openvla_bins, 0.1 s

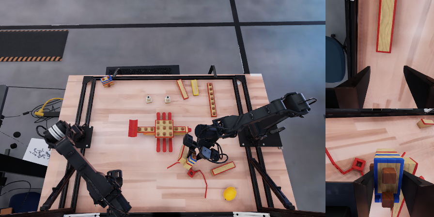R 134 228 889, -50 74 45, -86 -50 -14, 31. L -193 380 849, 2 49 87, -14 -86 48, 49. Camera 1024, 0 -42 -91

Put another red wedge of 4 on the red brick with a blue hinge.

128 128 128 128 128 128 0 126 129 128 129 128 130 159
